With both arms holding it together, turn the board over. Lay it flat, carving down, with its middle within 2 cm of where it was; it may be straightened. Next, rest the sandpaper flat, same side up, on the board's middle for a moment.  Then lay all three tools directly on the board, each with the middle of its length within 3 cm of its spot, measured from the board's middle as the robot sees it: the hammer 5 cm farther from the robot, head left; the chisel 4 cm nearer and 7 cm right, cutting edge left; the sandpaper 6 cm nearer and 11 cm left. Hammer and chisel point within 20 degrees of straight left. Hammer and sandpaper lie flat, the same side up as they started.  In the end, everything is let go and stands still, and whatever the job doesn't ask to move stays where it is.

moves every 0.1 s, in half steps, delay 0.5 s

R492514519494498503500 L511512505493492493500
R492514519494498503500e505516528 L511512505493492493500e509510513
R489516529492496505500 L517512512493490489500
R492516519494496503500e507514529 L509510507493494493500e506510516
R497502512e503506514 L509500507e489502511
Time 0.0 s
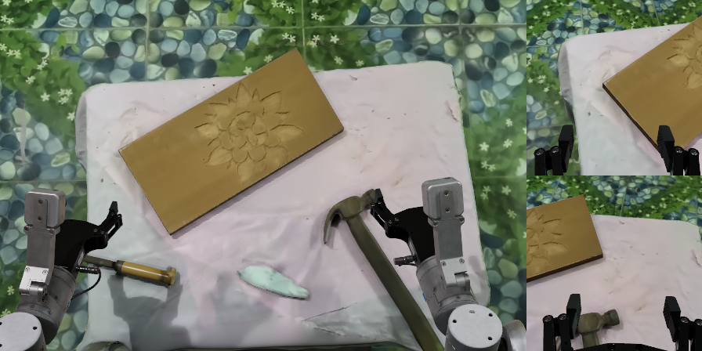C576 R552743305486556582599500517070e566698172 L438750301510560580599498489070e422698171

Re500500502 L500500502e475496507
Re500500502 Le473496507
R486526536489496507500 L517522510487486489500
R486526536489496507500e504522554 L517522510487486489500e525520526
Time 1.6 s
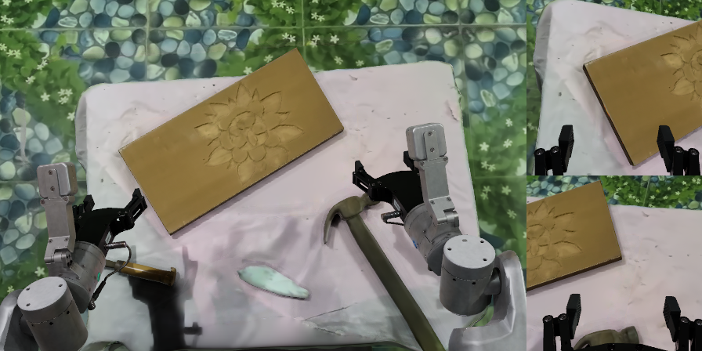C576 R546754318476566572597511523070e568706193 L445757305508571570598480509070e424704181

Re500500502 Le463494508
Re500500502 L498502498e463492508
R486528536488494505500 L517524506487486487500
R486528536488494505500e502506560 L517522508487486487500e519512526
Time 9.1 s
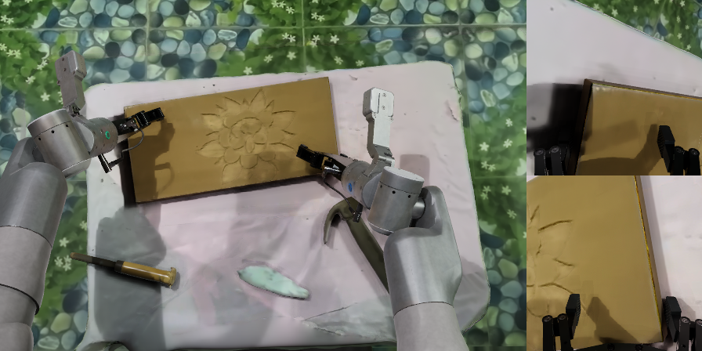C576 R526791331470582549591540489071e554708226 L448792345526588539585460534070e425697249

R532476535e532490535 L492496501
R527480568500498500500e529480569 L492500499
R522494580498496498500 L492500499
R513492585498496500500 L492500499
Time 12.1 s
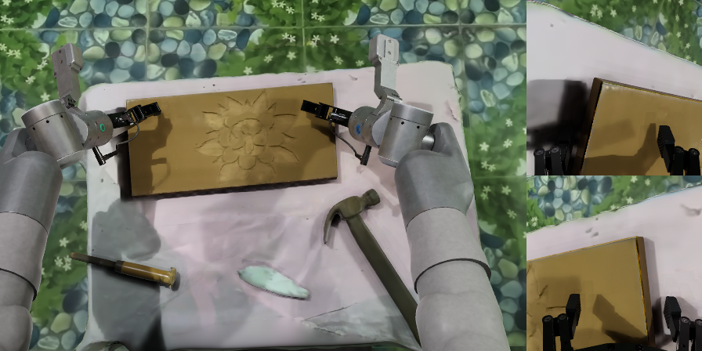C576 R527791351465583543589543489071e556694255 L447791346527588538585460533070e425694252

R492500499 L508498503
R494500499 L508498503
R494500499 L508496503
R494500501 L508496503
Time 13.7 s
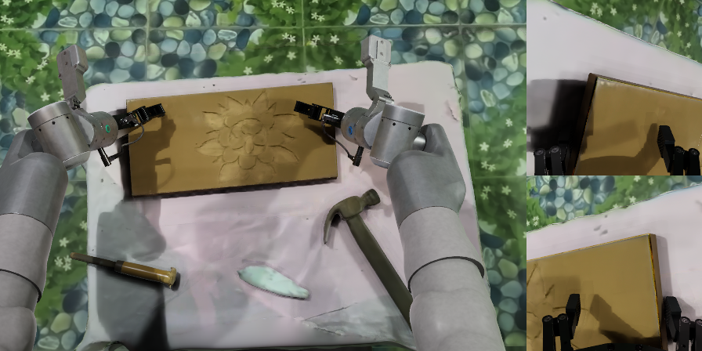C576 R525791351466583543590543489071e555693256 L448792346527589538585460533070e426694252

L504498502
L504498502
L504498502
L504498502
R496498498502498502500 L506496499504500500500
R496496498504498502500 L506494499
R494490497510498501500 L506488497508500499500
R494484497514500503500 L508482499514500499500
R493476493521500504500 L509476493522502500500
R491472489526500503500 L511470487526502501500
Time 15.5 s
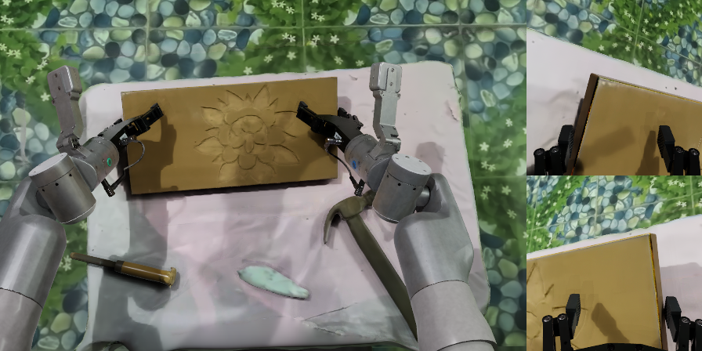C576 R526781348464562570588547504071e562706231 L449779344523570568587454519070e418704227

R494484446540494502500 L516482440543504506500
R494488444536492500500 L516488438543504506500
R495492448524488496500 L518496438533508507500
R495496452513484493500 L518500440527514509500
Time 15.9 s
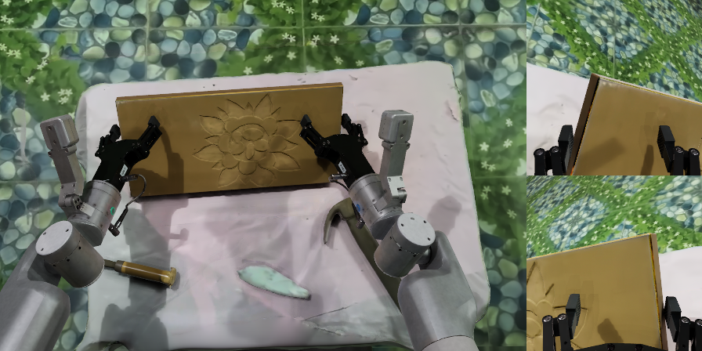C576 R526772340462533587587545521071e565708217 L450770336521543588588453502070e415706211

R497498450509482491500 L518500444517518510500
R497500450505484491500 L517504448507520511500
R495502454503486492500 L515502452505518512500
R494504458503488492500 L514504456503516510500e489492475
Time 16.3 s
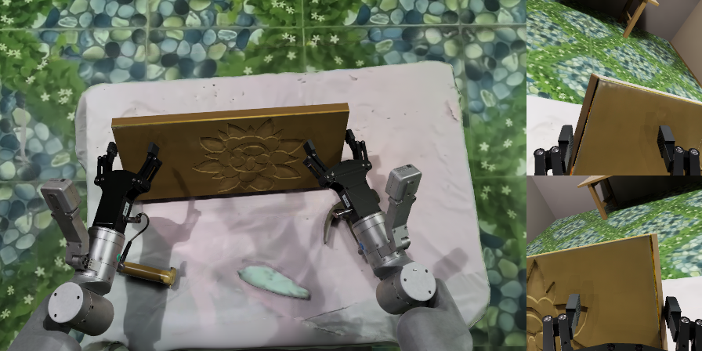C576 R527767330459506591585538536071e564709213 L450764326520513597590459487070e417707202

R492506465501490494500 L514506462501512506500e494494477
R493506469502492496500 L513506467500508504500
R491506475502494498500 L511506473498508504500
R490506479500494498500 L512508479498508504500
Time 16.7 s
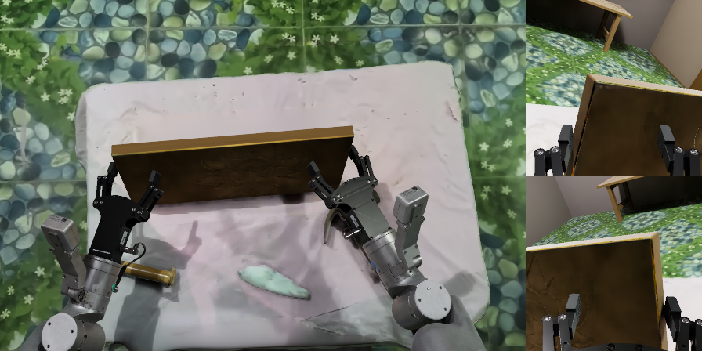C576 R528766322452502587583532545071e567708209 L452763316529503596590466474070e416706199

R490504485500494498500 L511506485498506504500
R491504489 L511506489
R489504491 L511506491
R489504491 L509506491
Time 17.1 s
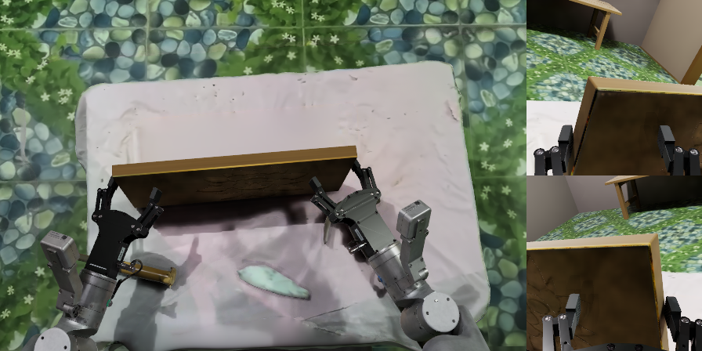C576 R528766317449502586582530548071e570708206 L452763310533502594590469469070e414705196

R489504491 L509506491
R489504491 L511506491
R489504491 L511506491
R489504491 L509506491
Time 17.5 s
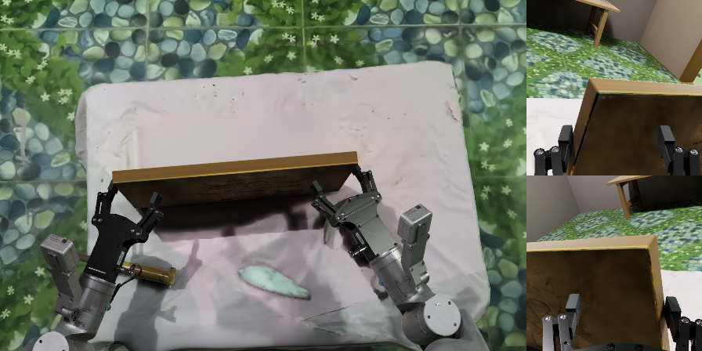C576 R529766316448502586582530549071e570707206 L452763309534502594590470468070e413705195

R489504491 L509506491
R489504491 L511506491
R489504491 L511506491
R489504491 L509506491
R489504491 L509506491
R498502496 L504504496
R506502499 L496500500
R516502494 L487502491
R525502487 L478502482
R535472488502500476500 L470478481498502524500
R544442494503500453500 L462456484495502547500
R535418492506492437500 L462434486492508561500
R528412495505488427500 L469430487489512571500
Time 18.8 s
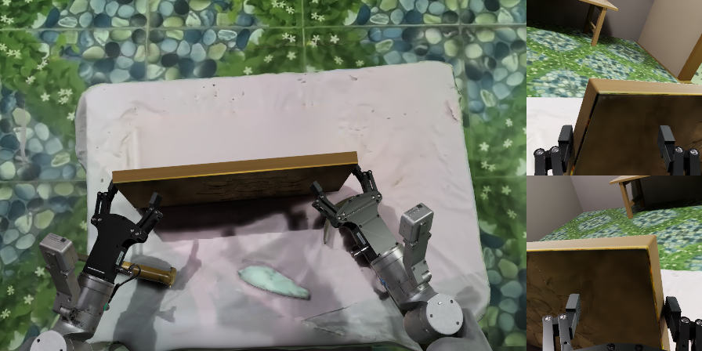C576 R529766316447502585581530551071e571707205 L452763309536503593589470467070e412704194

R514434501499472432500 L483450494483530568500
R498466502488456439500 L498476500474544559500
R493478511483452437500 L495482513472548557500
R490474519486452439500 L496480521474548557500
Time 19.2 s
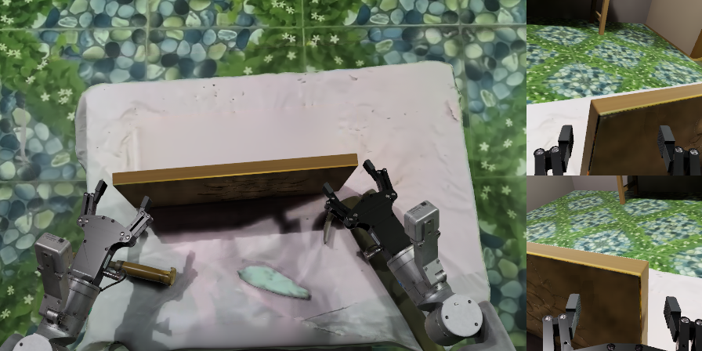C576 R534759314446514583584511552071e581702198 L449756307536513592593489465070e402697190

R484476524488452441500 L497480526476548557500
R485476528488452439500 L499478530478546557500
R483476530488454441500 L498478536479544554500
R483478534490456445500 L500478536479544552500
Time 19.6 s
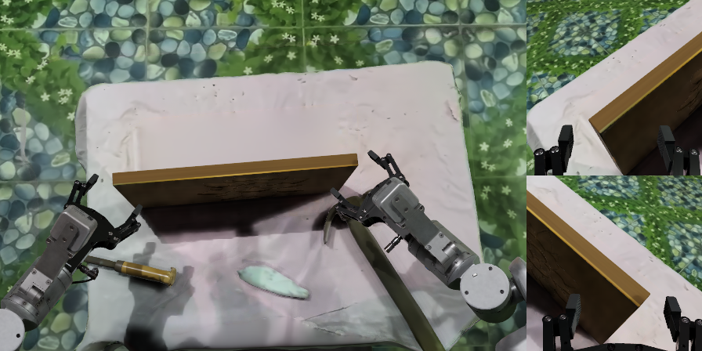C576 R534751313442547566566479572071e598692200 L448750304544547576579521442070e385683193

R479486530484466461500 L500486538477534534500
R477490529479476476500 L502490538476522517500
R478502524474484487500 L497504530473512509500
R476508521471490493500 L499510526470508503500
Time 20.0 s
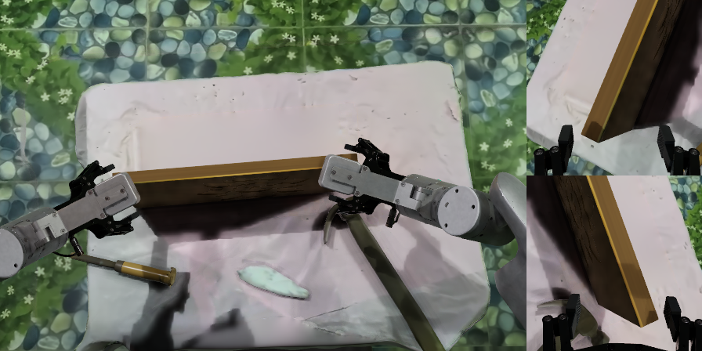C576 R530750313451580536523472593071e604687222 L450749305541580544540528413070e379678212

R486526518483496496500 L496528522482504502500
R496540517494500497500e483482532 L492540519494498503500
R507546507e498482520 L488548505e507498511
R516540514 L488548505e503496508
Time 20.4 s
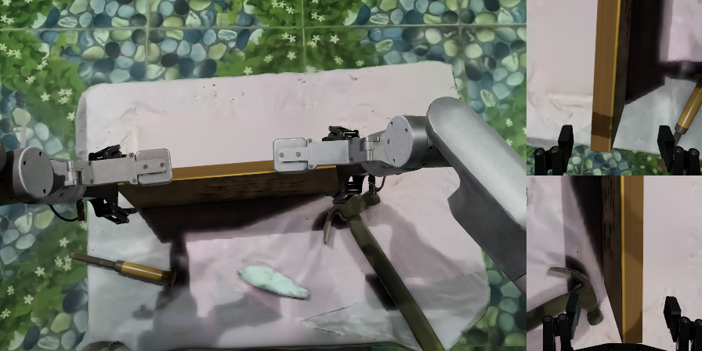C576 R525750315466594510494487599071e596683245 L452749308532594516513512402070e384678234

R511524509504500500460 L483528508500500504460
R509510505504500500460 L484510506500498502460
R509504507504500498460 L487504507502498502460
R509502509504500498461 L484504506502498502462
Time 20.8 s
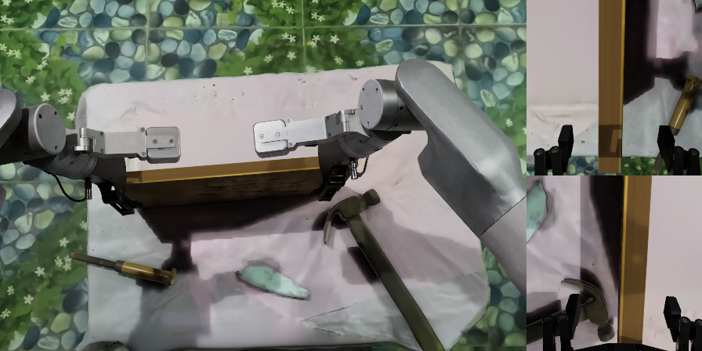C576 R520756316468595496490501600071e588682255 L454754310532595503509500400070e390679243

R509502509502502500473 L484504506502498502473
R509500507502502500481 L484504506502498504481
R509500505502500498481 L486504503500498504481
R507500505502500498481 L486504503500498502481
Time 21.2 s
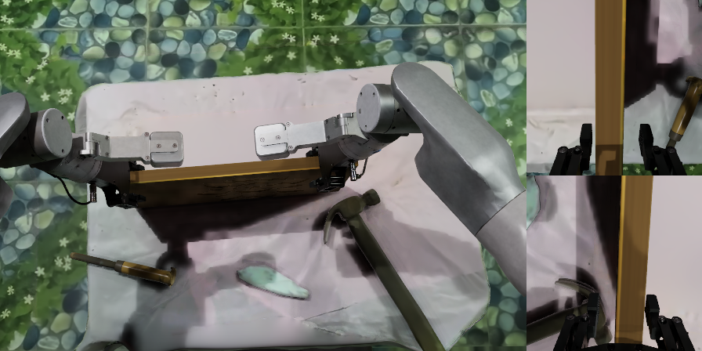C576 R521759316468595496490501599033e588681256 L454758310532595502509499400033e391679244

R507500505 L488504503
R507500505 L488502503
R507500505 L488502503
R506500503 L488502503
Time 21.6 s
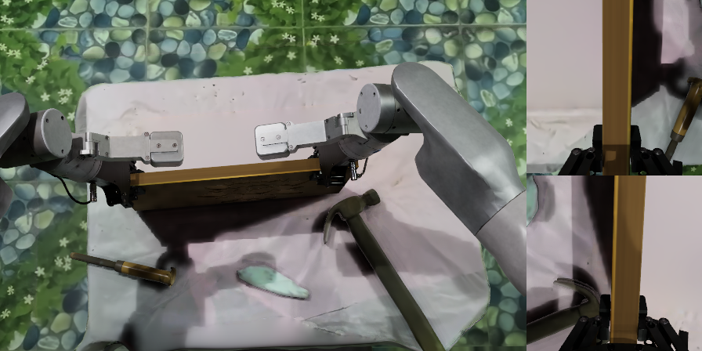C576 R521760316468595496490500600020e588681256 L454758310533595502509499400020e391679244

R506500503 L488502501
R507500505 L488502501
R507500505 L488502503
R506500503 L488502503
R506500503 L488502503
R507500505 L488502501
R507500505 L488502501
R506500503 L488502503
R506500503 L488502503
R508492497510502501490 L490494497510498503490
R509484491518502500490 L491486493519500504490
R509486489524504502490 L489488495522502504490
R508492497528504501490 L488492503529502505490
R507500507530504501490e532502462 L487500513531500505490
R506504516532504503490 L488504523533500505490
R504512524536504502490 L487512533537502504490
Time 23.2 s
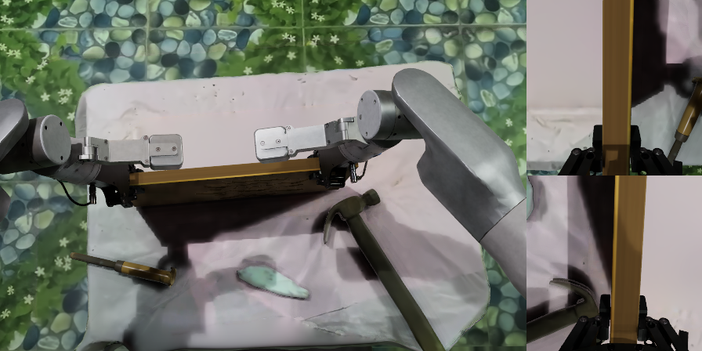C576 R521758316468595502490495599020e590681254 L454757310532594507509505400020e389678242

R501516530538504502490 L484518540539502504490
R499524532538506500490 L482524542538502502490
R499530532538506500490 L480530544538502502490
R499540526538506502490 L482540538539500504490
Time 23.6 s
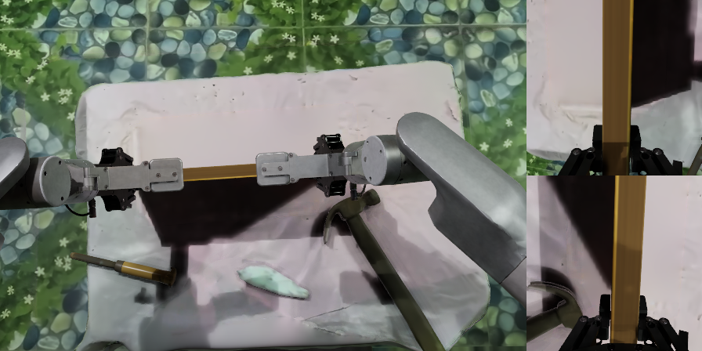C576 R521757317466591523493473596020e597683246 L454756312530591527507527404020e385678234

R500548520538506500490 L483546532539500504490
R499554508536506500490 L484552520534500502490
R500556500534506500490 L483552514534500500490
R501560488532506499490 L486558501532500501490
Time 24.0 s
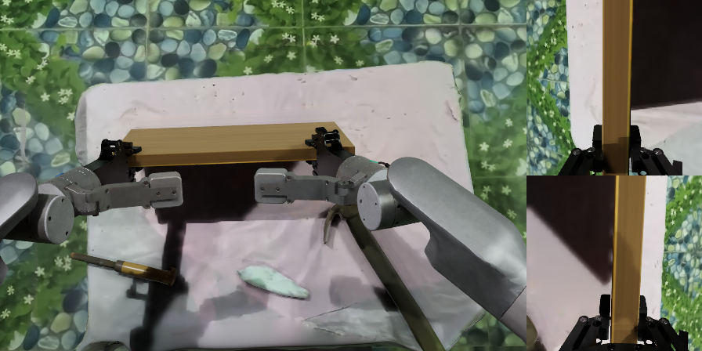C576 R519759325466579550496445584020e598687239 L452759322531579553503554416020e384681229

R502562482530504499490 L487560491530500501490
R504548481516504498514 L489546489516498500514
R509532487502504498510 L491528493502498502510
R507526493498502498516 L495524494498498500517
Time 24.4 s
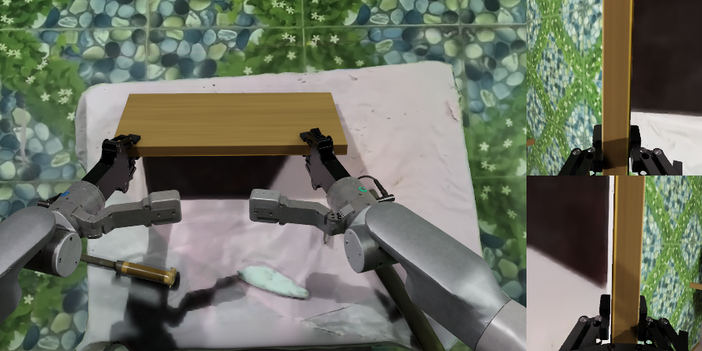C576 R518767329467560573499423564020e592694232 L451767328532560573501577436020e388687225

R501532490496500500510 L507530491496500498510
R499538488494500501514 L509536489494500499514
R497540490492500501509 L509538491492500499509
R497538494488500501509 L510536495490500497509
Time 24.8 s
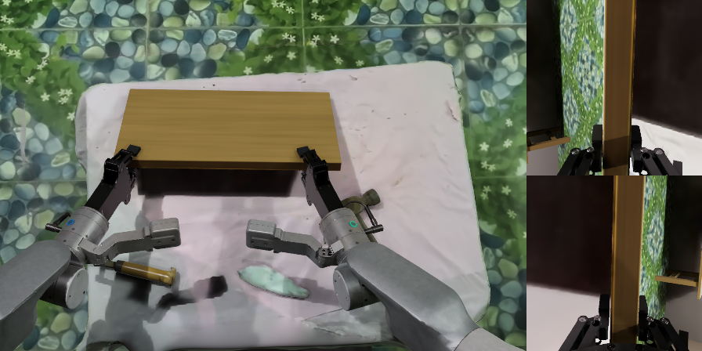C576 R518777326469547582500413550025e585700227 L448777327532548582500586450025e394693223

R496536498486502501505 L510532499488500497505
R496518496486502501500 L508516497486500499500
R495506492486500501500 L510502495486500499500
R500500500500500500500 L500500500500500500500
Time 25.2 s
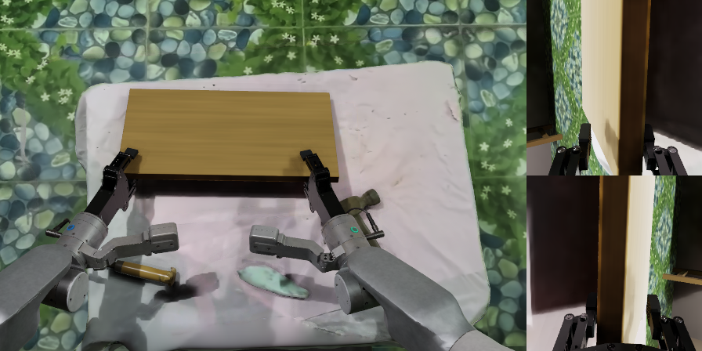C576 R519784324469550581500415553043e583701227 L447784325531551580500585447043e396694223

R500500500500500500500 L500500500500500500500
R499510492494500501500 L504504496
L510500497
L510500497
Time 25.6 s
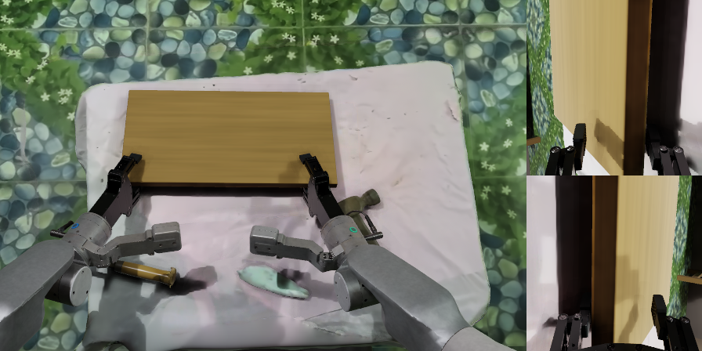C576 R519789323469556577500419559050e582701228 L448790323531559575500579438049e398695225

L510500497
L510500497
R498500496494502501500 L510498497
R497500494490502501500 L508496495498502496500
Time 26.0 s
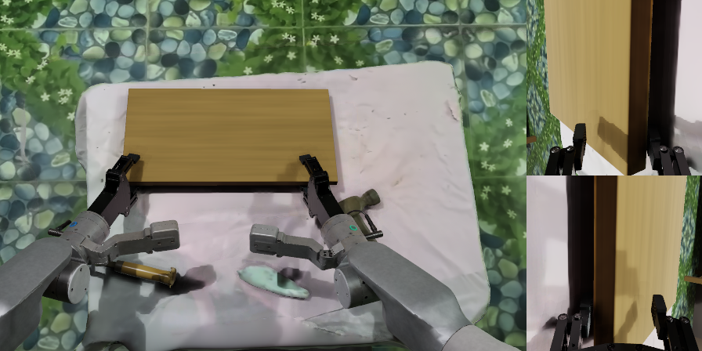C576 R519789323469557576500420560050e582701229 L447790323530560575500578438050e397695225

R497500488488500499500 L505496491494502497500
R501500486486500499500 L501498488488502499500
R500500482488500501500 L498498484490500501500
R502500482490500499500 L496498484492500501500
R500486480 L496486480
R498470480 L494470483
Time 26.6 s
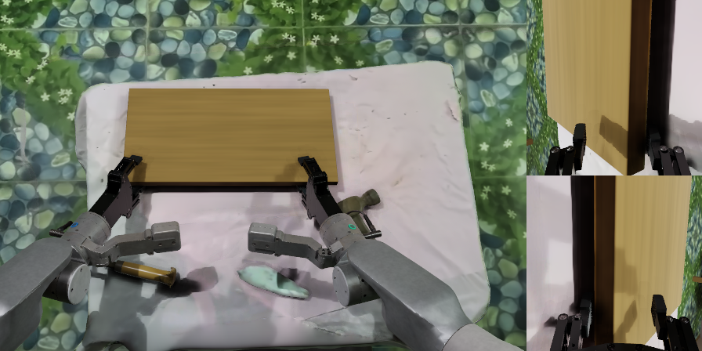C576 R518790322469561573501423564050e583701229 L448790322531561573500577436050e397695225

R499480486 L495480490
R499494494 L496494498
hold
L496498502
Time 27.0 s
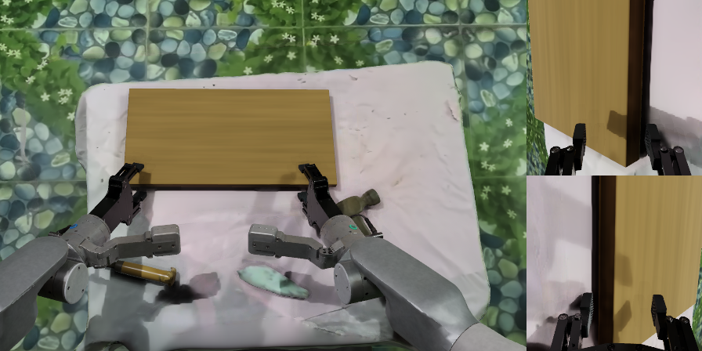C576 R519789319470567568500429570050e585699228 L448789318532566568500572431050e394693224

L496498502
hold
hold
hold
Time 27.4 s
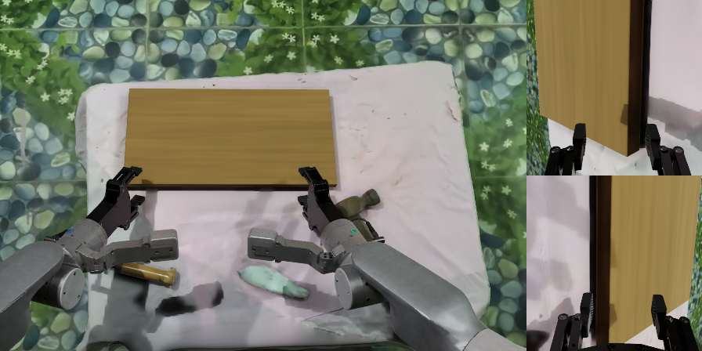C576 R518786316469567568500429570050e589698227 L448786316532566568500572430050e391691222

R498472496 L497470506
R497444490 L495440511
R481452456477496512516 L492448519486482485517
R468476425452492523516 L492470521471464471517
R463486413444490526511 L495478527466460467511
R463488411444492526500 L497482528464458467500
R463492409446492526500 L495482533466458467500
R462494407446492526500 L496484535466458467500
R470496427456494521500 L492486535466458467500
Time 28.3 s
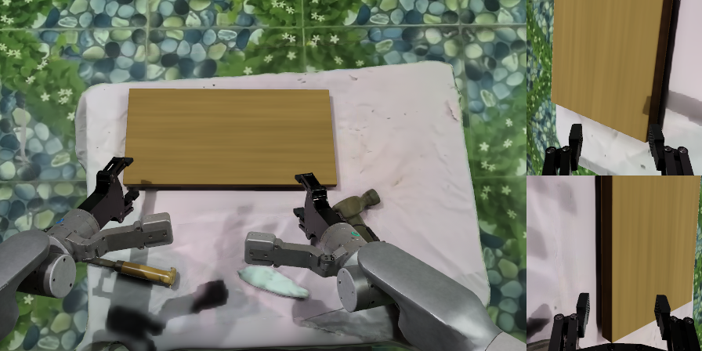C576 R515780308464574557503440580059e594695226 L446778318530570565512565425060e388688222

R479498448465494516500 L494484537466458467500
R485498475483498508500 L493488531473466473500
R496500500e493508495 L497488528480474478500
R498500504 L498496516489486489500
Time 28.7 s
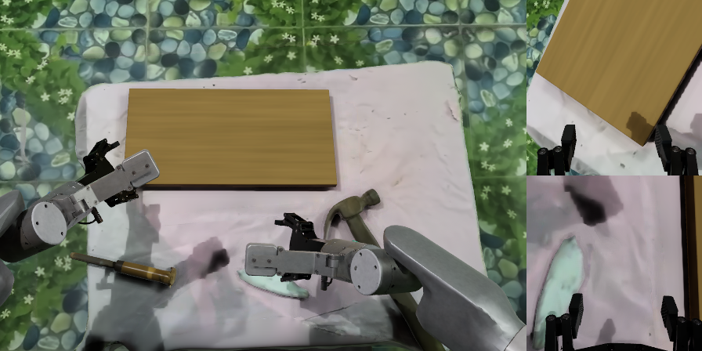C576 R507778287446582519504480598066e597692226 L444776323530579553550535421066e391690224

R496498500 L501496510
R496498502
R496498502
hold
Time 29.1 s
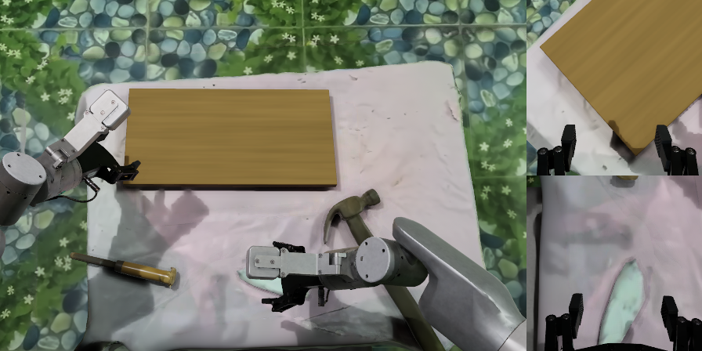C576 R503778277439579501502501600066e596693227 L443774328534584543575503434066e395692229

hold
hold
hold
hold
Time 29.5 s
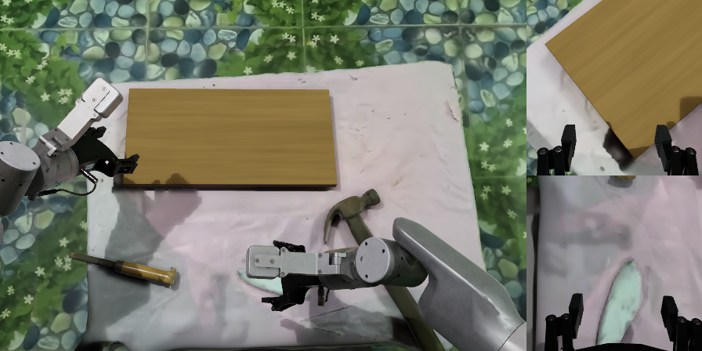C576 R503778277438579501503501600066e596693226 L442773329535584542577499437066e396692230

hold
R502522502
R504544502
R506558499
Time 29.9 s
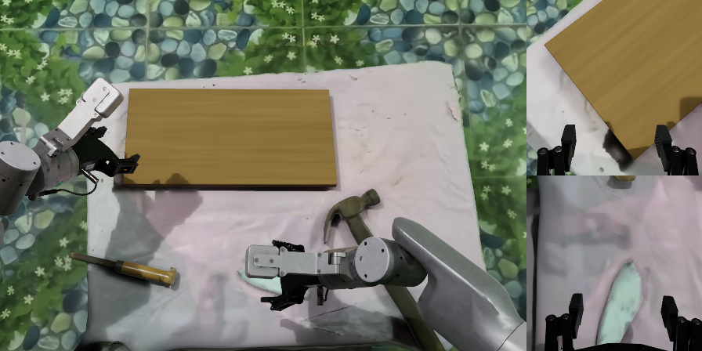C576 R503778277438579501503501600066e596694226 L443773329535584542577499436066e396692230

R504562500
R502554500
R500544500
R500528500
R500516498
R500510500
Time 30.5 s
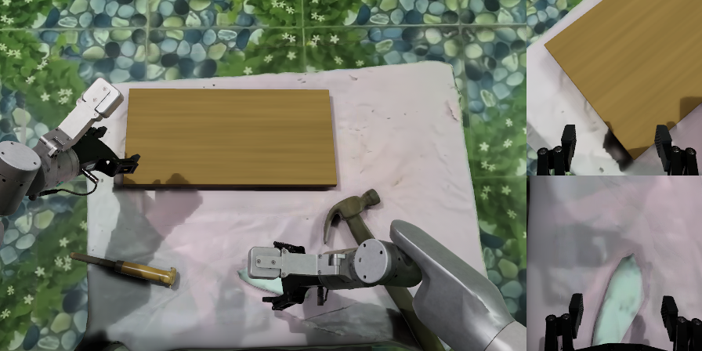C576 R503787278438579501503501600066e593696227 L443773329535584542577499437066e396692230

R500508500
R500504500500502500460
R500502500500502500460
R502504498500500500460
